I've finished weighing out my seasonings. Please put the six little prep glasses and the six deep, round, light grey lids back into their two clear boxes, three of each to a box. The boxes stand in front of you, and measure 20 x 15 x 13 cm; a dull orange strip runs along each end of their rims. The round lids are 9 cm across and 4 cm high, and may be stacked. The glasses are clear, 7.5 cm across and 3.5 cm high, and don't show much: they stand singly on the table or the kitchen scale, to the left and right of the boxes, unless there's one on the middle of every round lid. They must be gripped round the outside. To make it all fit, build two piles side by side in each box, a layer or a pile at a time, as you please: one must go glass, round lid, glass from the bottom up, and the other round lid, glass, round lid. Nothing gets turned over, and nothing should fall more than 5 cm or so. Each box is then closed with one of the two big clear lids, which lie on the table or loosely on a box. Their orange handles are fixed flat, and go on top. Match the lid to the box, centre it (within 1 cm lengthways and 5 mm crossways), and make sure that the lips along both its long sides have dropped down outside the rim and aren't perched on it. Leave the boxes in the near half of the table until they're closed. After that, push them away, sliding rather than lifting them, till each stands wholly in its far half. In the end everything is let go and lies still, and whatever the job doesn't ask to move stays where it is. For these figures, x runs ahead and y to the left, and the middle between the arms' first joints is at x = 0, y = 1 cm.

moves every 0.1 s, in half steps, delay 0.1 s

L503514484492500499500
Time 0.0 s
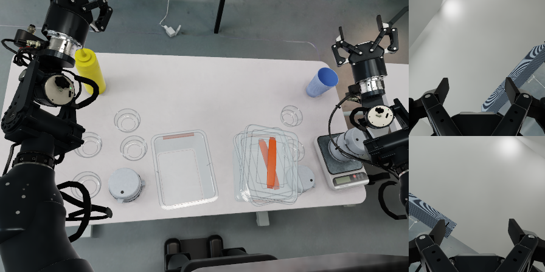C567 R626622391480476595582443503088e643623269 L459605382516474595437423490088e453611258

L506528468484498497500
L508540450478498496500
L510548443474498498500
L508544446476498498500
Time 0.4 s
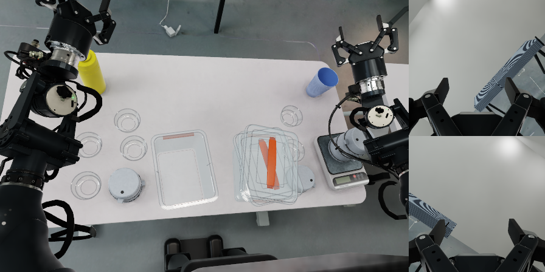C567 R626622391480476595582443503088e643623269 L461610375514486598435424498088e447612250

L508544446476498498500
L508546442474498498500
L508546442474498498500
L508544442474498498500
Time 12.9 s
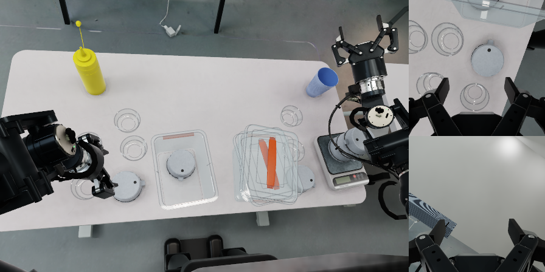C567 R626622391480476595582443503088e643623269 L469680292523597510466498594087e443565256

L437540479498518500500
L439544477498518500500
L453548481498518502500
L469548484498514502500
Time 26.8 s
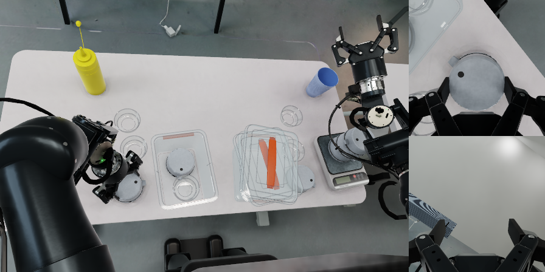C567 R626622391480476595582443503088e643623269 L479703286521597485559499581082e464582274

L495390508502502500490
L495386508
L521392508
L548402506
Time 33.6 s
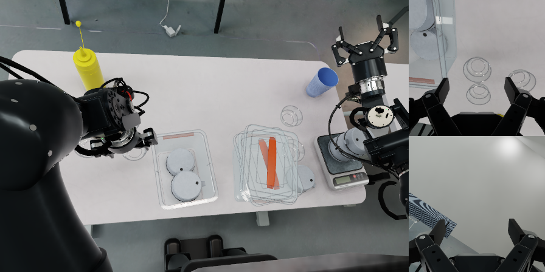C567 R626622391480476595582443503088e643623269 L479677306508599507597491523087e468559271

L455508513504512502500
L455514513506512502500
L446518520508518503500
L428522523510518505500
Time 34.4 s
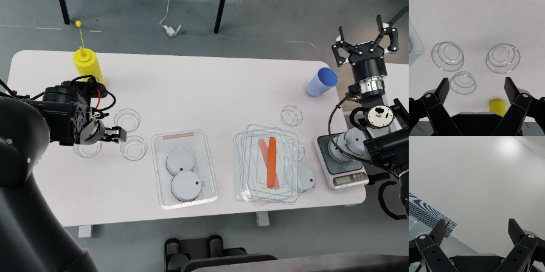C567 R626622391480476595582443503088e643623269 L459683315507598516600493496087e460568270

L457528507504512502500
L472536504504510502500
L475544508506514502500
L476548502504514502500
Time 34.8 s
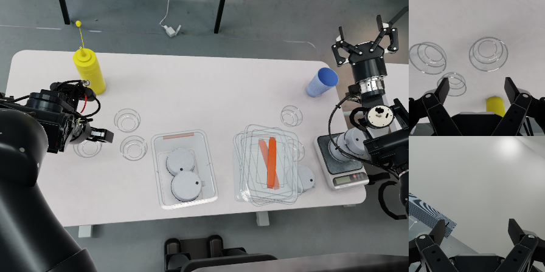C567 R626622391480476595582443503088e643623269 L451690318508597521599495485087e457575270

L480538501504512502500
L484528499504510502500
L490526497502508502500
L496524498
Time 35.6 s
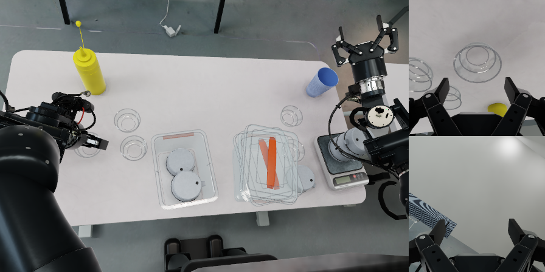C567 R626622391480476595582443503088e643623269 L447700319508597525597498474087e457587270

L500516498502504500500
L500510498
L500506498
hold
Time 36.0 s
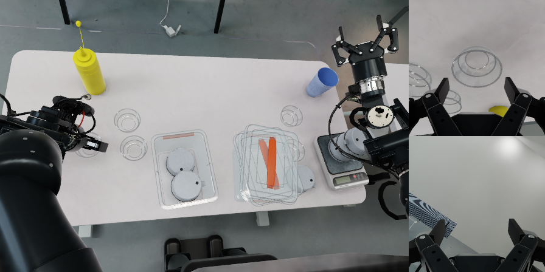C567 R626622391480476595582443503088e643623269 L447702319509596526596499472087e457589270

hold
hold
hold
L502520498
L502538496
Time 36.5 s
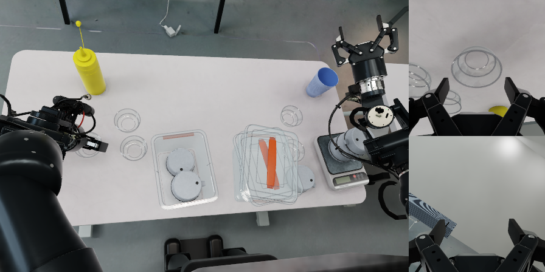C567 R626622391480476595582443503088e643623269 L447703319509596526596499472087e458590270

L503540492
L501530492
L500514496498500500485
L500506498498500500485
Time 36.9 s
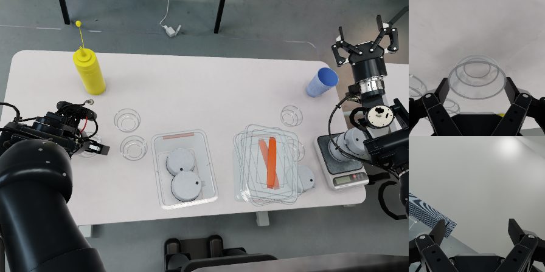C567 R626622391480476595582443503088e643623269 L447709318509596526596499472085e459596269

L500502500500500500490
L500502498500500500492
L500502498500500500492
L500502496500500500492
R507510484492500501500 L500482496
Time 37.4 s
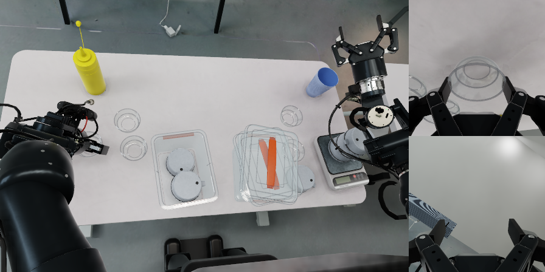C567 R626622391480476595582443503088e644623268 L447709319509596526596499472080e459596269

R516518469486500503500 L500464496
R526528452478500504500 L504438506502504502490
R528534442473500506500 L509426509502506502490
R524526452480498505500 L509436509
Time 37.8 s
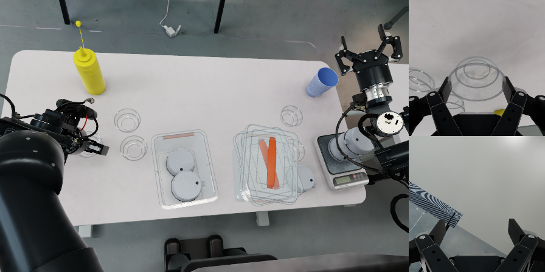C567 R629626384481487597584447510088e651624261 L449702317509597524595498470080e458588270

R523526454480498505500 L518440507502504500490e488440493
R526528450477500506500 L530438500502506500490e491434491
R526530450478500504500 L536434503
R524532450476498504500 L542442501502506500490
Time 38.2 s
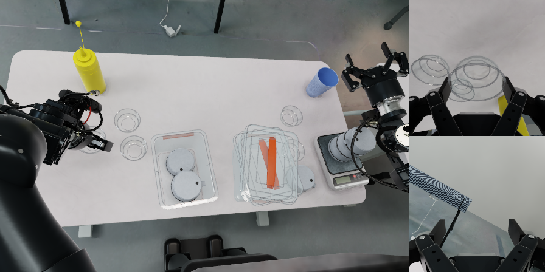C567 R634632374480502598586453518088e661622251 L454691317510597524594498467080e457575270

R526530446475498506500 L550448500502506500490
R526528448478500504500 L554454498502506500490
R526530448476500504500 L558460496500506500490
R526532446476500504500 L565464495500506500490
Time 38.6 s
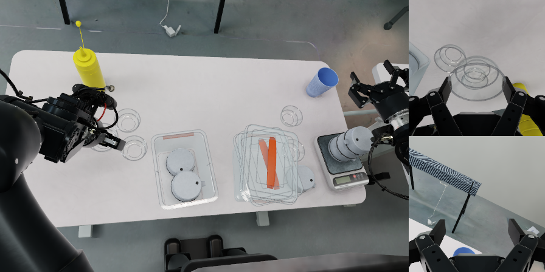C567 R639638364479518596588461526088e668618242 L464682315511597524593499463080e459565269

R526530450478500504500 L564468497502506500490
R524532448476498504500 L567474495502506500490
R526530446476498504500 L571478493500508500490
R528530450476500504500 L569480493500508500490
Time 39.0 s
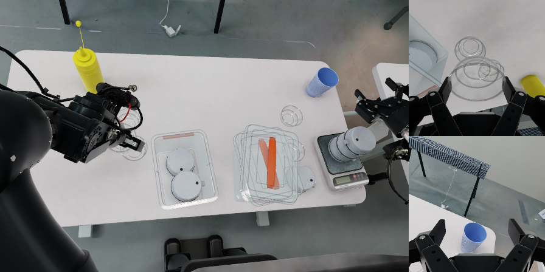C567 R644644354478533592589470533088e673611235 L477676314512596524592499460080e463559269

R526532450476500504500 L569484493502508500490e518488503
R526534448476500504500 L571486491500506500490e518492505
R526534450476500504500 L569488491500506498490
R524536452476500504500 L567490493500508500490
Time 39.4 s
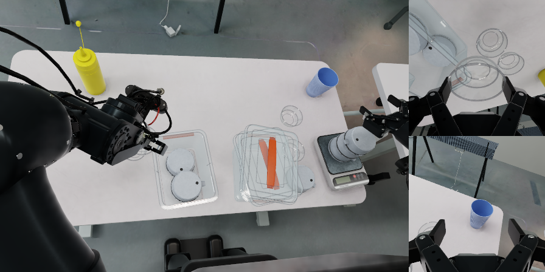C567 R649651344476547585591480537088e676604229 L491673312513596523590499456080e467557270

R524540452475500506500 L571494491500508500490
R523540454475500506500 L571494491500506500490
R525542462478500504500 L563496493502506500490
R520540471480500503500 L555496494502506500490
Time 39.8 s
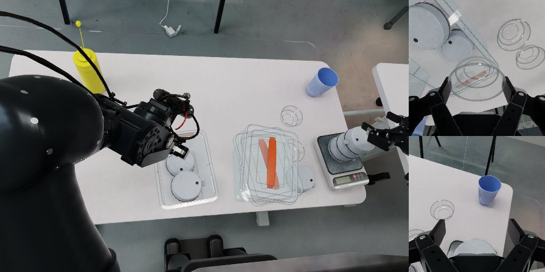C567 R653658334473560575591491540088e677598227 L504672310514596522588498453080e473556272

R516538475482500503500 L545498493
R511526483488500503500 L536498497500504502490
R509518489492500501500 L526498500
R504518494494500502500 L520498501
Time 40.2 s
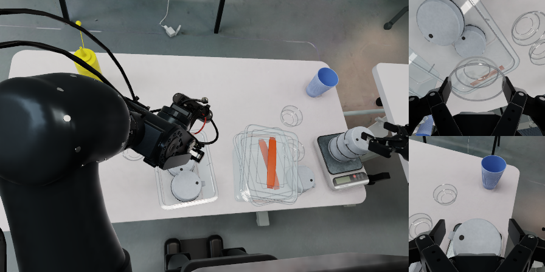C567 R656665330472567568591497541088e678598228 L513672309514597522587498450080e479557274

R500518498 L516500501502502500490
R500518498496500502500 L516502501
R500516498 L514502501
R502514500 L514502501
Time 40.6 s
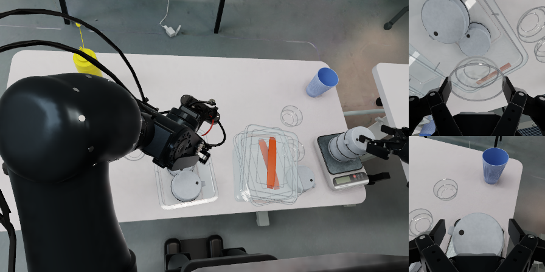C567 R656669329471569566591499541088e677599228 L516673308514596522586499449080e481557274

R500514500498500502500 L514502501e496510504
R500512500 L512502503500502500490e492510503
R500506500 L504500500
L498498504
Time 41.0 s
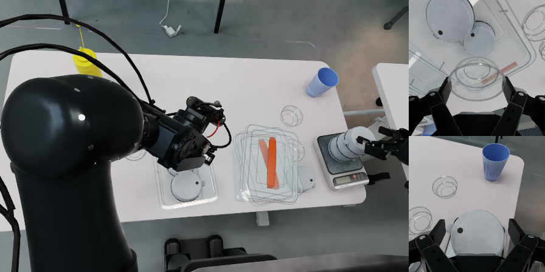C567 R656671329471570565591500541088e677601229 L519673308514597522586499448080e481559275

hold
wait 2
R498506500 L498516502
R498512500 L498532504
R500520500 L498556500
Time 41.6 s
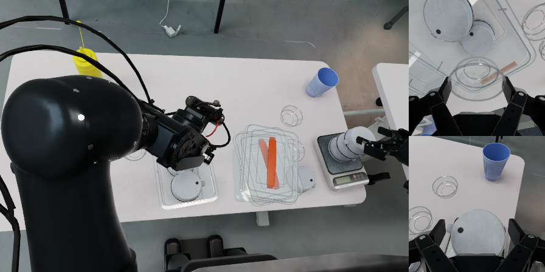C567 R656672329470570565591500541088e677601229 L518675309515596522586499449080e481560275

R500522502 L500570500
R500514502 L500550496
R500512502 L500550494e489552507
R500514500 L502562500e489566507
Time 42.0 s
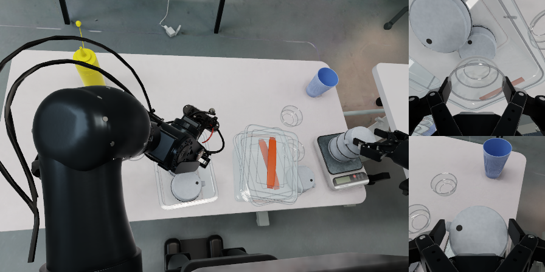C567 R656675329470570565591500541088e676604230 L518685309514596522586499448080e482569278

R498512498 L498550494
R500506500 L500538494
R502506502 L502536500
R500508500 L500534496
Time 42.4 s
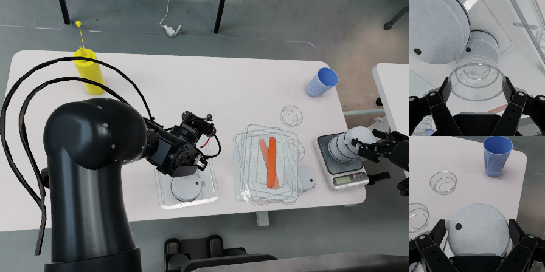C567 R656677329470570565591500541088e676605230 L518694309515596522586499449080e481578279

R500508500 L500522498e486528499
R500504500498500500486 L502510500502500500514e484518497
R500502500498500500486 L498504498500498498508
R500500500500500500490 L500502498500500500506
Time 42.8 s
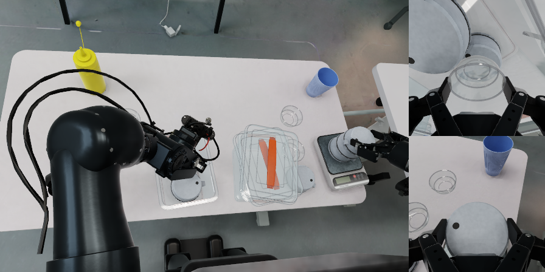C567 R656678329470570565591500541083e675606230 L518698309514596522586499448083e480583279

R502500500500500500492 L500500500
R502500500500500500492
R500500500500500500492
hold
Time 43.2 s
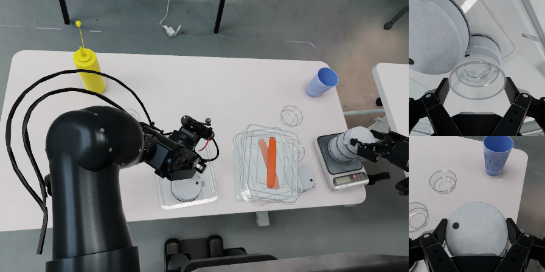C567 R656678329470570565591500541082e675605230 L518698309514596522586499448087e480582279

R500480500 L500490500
R498460500 L500480500
R482444499500494498490 L500472502
R464440493500490498490 L498468504
R462446495502490500490 L498470504e480482497
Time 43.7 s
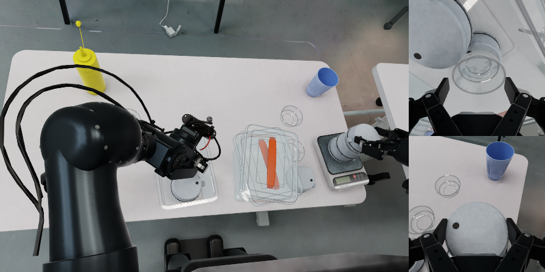C567 R653670328469570564590500543082e677601230 L518694308515596522586499448087e479580279

R452462494500490500490 L498466504e476482494
R440470492500490500490 L498462502500498498500
R430466493502490500490 L496458502502496498500
R458480495 L496472504
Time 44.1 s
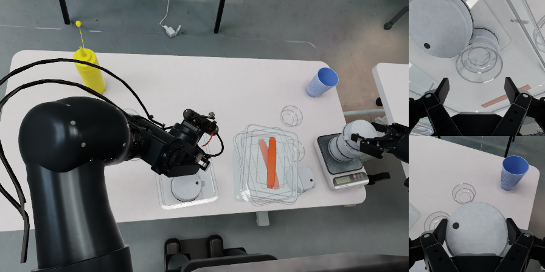C567 R643663327465570562587500549082e678597229 L518687308515596522586499449087e476575278

R454486497500494500490 L498472506
R440488496500492500490e499496514 L496462506502496500500
R420484492502488502490e499498518 L493454508504496498500
R452488494502492500490 L496470506
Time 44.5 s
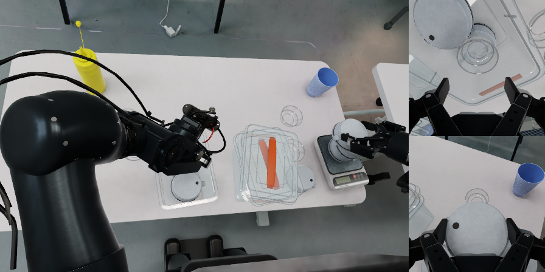C567 R632660326462571560585500553082e678596231 L518681309515596524587499451087e474571277

R452492496500494500490 L483482515502496500500
R436496493500492500490 L470486522502496500500
R416492492502488502490e494514528 L464484529504494498500
R450494494502492502490e498496522 L474490520
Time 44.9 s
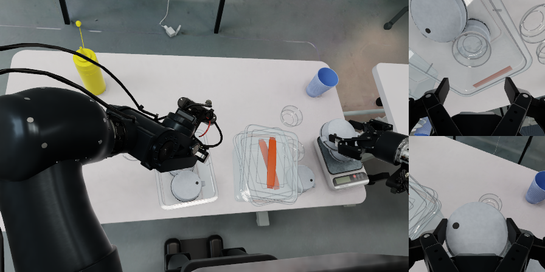C567 R621659324459571558582500558082e677599234 L515677311515595525588499452087e471568275

R452494496502492500490 L473496518
R440496496500492498490 L466498524502498500500
R417494490500490502490 L458498529504494500500
R446494496502494502490e494498528 L473500516
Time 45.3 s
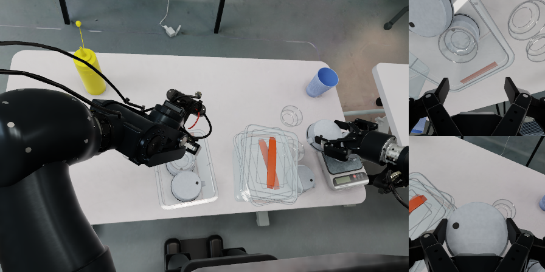C567 R610659323457571555579500562082e675602239 L509676316515595528589499454087e468567274

R448496494502492502490e494490532 L473502516
R442496496502492498490 L468502524502496500500
R421494490500488502490 L458502529502494500500
R446494492500492502490e488502531 L473502516
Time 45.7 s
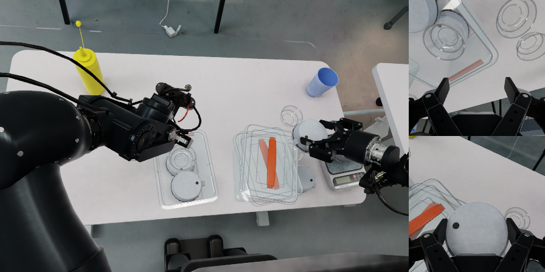C567 R599659322454571553575500566082e673604245 L504676320515594529590499456087e465567273

R448494494502494502490e487496535 L471504516502496500500
R440496496502492500490 L466506522502496498500
R419494490500488502490 L458506527502494500500
R448496494500492502490 L473504516
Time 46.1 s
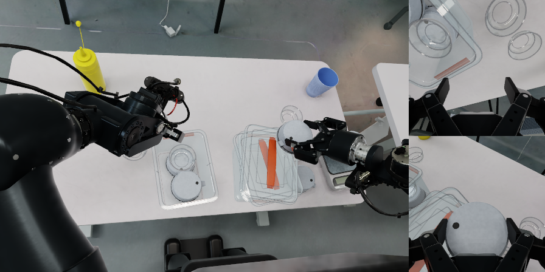C567 R587659320451571551572500569082e669606252 L498676324515594531591499458087e463568272

R448494494502492502490e481494537 L475506516502496500500
R438498491502492500490e472492548 L468510522502496498500
R424494492502490500490 L458512525502494500500
R448494494500492502490 L471508514
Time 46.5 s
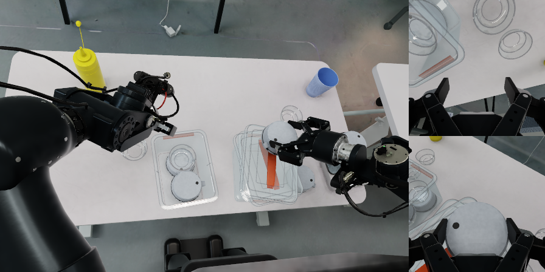C567 R576659319448571548568500573082e664608260 L493677328515593532592499460087e462570272

R450496494500492500490 L473510514502496500500
R438500493500492500490e462492547 L468514520
R421498490500490502490e452488555 L460516525502496500500
R454496499502494498490 L473510514
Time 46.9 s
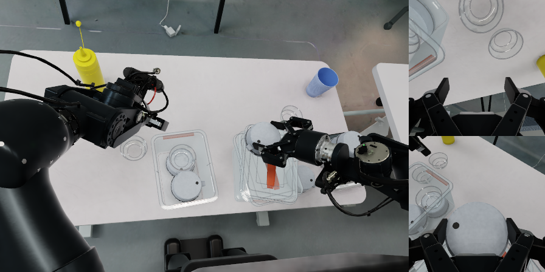C567 R564659317445571545564501577082e657609267 L488679332515593534593499462087e461573272

R452494496502494500490 L477516512502496500500
R438498493500492500490e455488539 L473520518
R423498488500488502490e444482546 L466524522502496500500
R454494497502492500490 L477516510
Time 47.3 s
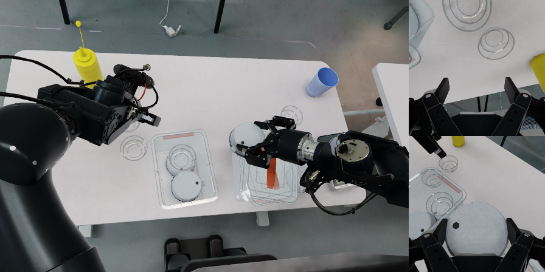C567 R552659316443571542560501580082e649608274 L482682336514592536593499464087e461576272

R452498494502494500490 L481522509500496500500
R438500495502494500490 L479528514502496498500
R423500488500490500490e435476537 L475536516
R452498492500494500490e460460531 L483524509
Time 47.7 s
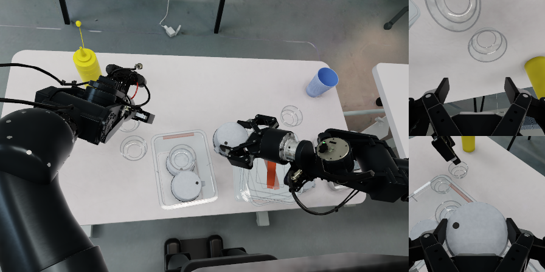C567 R541659314441570540556501583082e640608280 L478686339514592537594499467087e462581273

R454498499502492500490 L488526505502496500500
R440506496500492500490 L487534507
R425508488500490500490 L485542507502496500500
R453506490502492500490e455474517 L492526505
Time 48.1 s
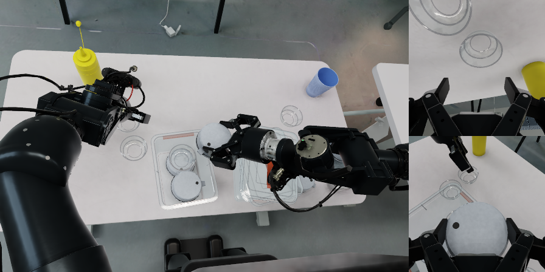C567 R530660313439570536552500586082e630604284 L475692341513591539595499469087e463587273

R460514493502494500490e459470515 L496522500
R462520501502494498490 L498522502502498498500
R456520493500492500490 L498524502
R464516495 L498520500
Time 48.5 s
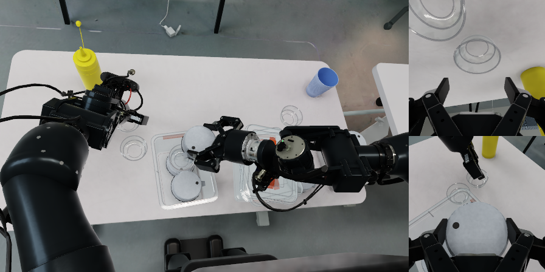C567 R521663312437570534547500588082e621601287 L474697342513591540596499470087e464593273

R474512496 L500514500
R482516497500496500490e480492503 L500512500
R490518497e486492503 L500510500
R494514502 L498510500500498500500
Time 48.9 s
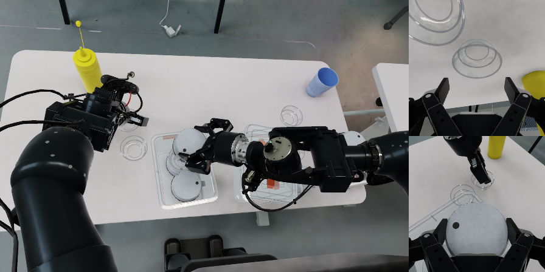C567 R517667311437570532545500589082e616602287 L474699342513590541596499471087e465596273

R494512500 L500510498
R494514498498498500490 L500508500
R494516498 L500508500
R496514498500498500490 L500508500
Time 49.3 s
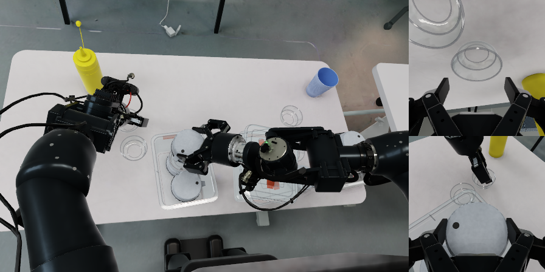C567 R516669311437571532544500590082e615602287 L474701342513590541596499471087e466597273

R496508498 L500506498
hold
hold
hold
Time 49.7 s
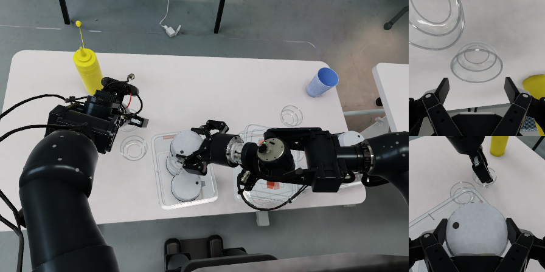C567 R515671311436571531544500590082e614603287 L474702342513590541596499472087e466599272

hold
R498506494498494496490 L500508498
R499512488495488492490 L500516498
R498532494495488490490 L500526496
R500550500497490490490 L500530496
R502558500499494492490 L500526496
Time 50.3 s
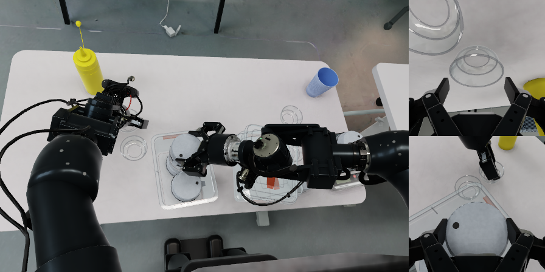C567 R515675310438575524537501593082e612603287 L474705342513590541596499472087e468602272

R502556498 L500520496
R500538498 L500514498
R500524498 L500512498
R500510500500500500514 L500506498500500500485
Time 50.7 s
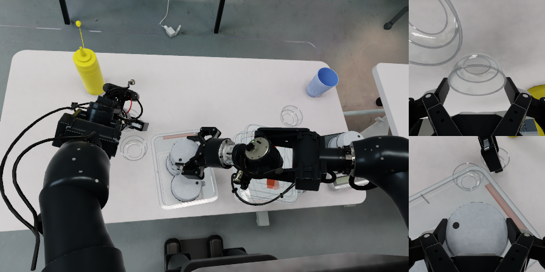C567 R515684310440576523535500593082e608606285 L474708342513590541596499472087e470606271

R500504498500500500507 L498504498500500500485
R500500498500500500506 L498500500500500500490
L498500500500500500493
L500500500500500500493
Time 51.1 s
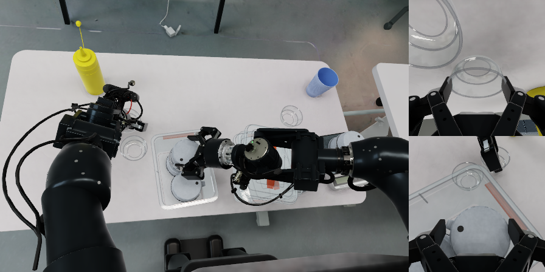C567 R515685310440576523535500593087e608606285 L474709341513590541596499472079e470607271

L498500500500500500494
L498500500500500500504
R500482500502496498500 L498490500500500500490
R500464500506492498500 L500478500
R504444504514484495500 L500458504502502500504
R512436503521476490500 L497446508
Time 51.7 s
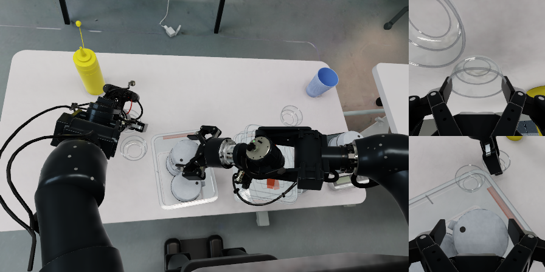C567 R515681309440577523531497595087e609603286 L474707340514591540596498471079e468603271

R522436502523472488500 L495434510502502500500
R534440501523470488500 L497426508502504500500
R548450500525470488460 L500420504
R554456500525472490460 L502420500502504500500
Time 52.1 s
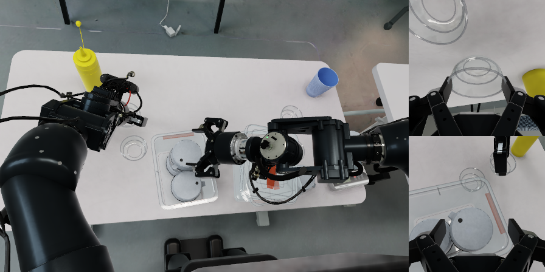C567 R520669308441578523510479597081e613591288 L474695340514591540595499469079e463590273

R561466494523472488465 L511424491502506500500
R563470495523472488485e537432493 L519428481
R565476495523472488494e537434489 L532438470502504500500
R566478497523472488500 L539446465502506498500
